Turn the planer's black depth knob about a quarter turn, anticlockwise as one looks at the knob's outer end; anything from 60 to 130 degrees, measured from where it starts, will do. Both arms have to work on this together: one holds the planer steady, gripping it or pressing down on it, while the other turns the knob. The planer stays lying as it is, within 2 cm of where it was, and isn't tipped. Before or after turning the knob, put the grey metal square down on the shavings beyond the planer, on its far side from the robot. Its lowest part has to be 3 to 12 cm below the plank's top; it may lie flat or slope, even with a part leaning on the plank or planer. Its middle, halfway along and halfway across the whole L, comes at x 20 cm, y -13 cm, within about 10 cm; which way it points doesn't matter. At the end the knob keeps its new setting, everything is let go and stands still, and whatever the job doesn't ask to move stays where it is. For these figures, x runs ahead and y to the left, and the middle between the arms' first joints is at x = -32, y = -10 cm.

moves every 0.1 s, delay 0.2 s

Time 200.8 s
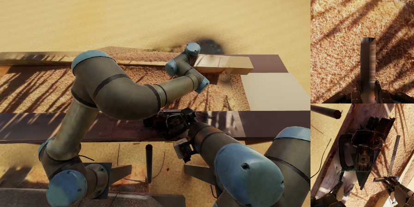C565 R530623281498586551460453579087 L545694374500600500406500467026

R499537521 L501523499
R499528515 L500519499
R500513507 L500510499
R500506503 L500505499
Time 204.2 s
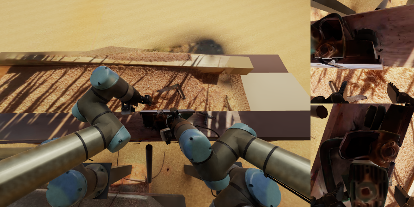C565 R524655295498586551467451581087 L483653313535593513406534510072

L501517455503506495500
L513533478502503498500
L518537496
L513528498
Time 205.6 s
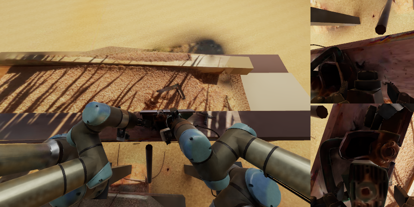C565 R524655295498586551467451581077 L485664292543589514411540521072

R499499501500500500460 L507518502
R499499501500500500460 L507518502
R499500501500500500460 L506516502
L506515502
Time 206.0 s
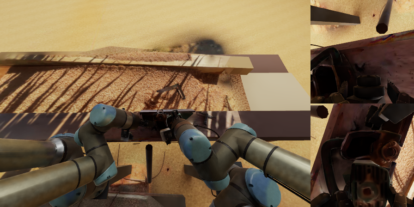C565 R524655295498586551467452581061 L487670293543589514411540521072

L503509501
L501505500
hold
hold
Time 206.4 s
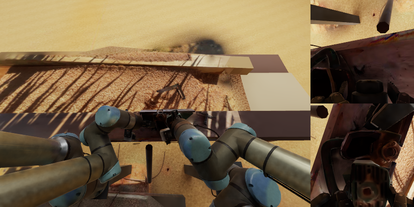C565 R524655295498586551467452581061 L489675294543589514411540521072

hold
L500501501500500500460
L499502502500500500460
L499502502500500500460
L501500501500500499460
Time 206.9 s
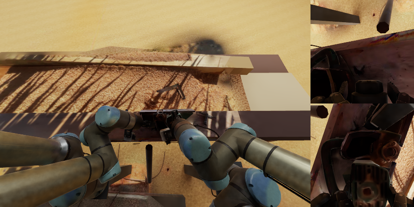C565 R524655295498586551467452581061 L489675294543589514411540521068

L501499500500502496460
L501499500500504493460
L501498500500507488490
L501498500500509485490
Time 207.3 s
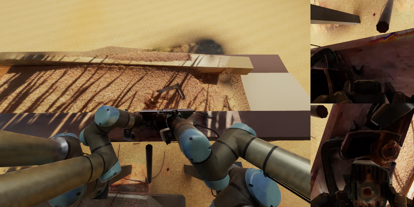C565 R524655295498586551467452581061 L489675294545588514412542522063

L501498500500510482490
L501499500501511481490
L501499500501511481490
L501499500501511481490
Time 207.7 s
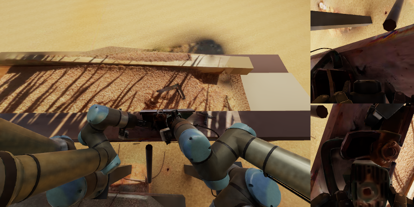C565 R524655295498586551467452581061 L489675294562578508424557531063

L501498500500511482490
L501498500500510483490
L501498500500508487490
L501499500501505490490
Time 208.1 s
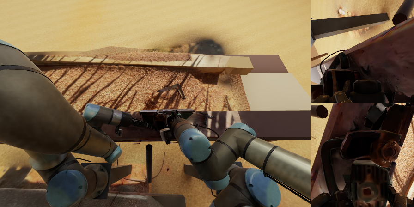C565 R524655295498586551467452581061 L489675294578562499444572540063

L501499500501503495490
L501499500501501497490
hold
hold
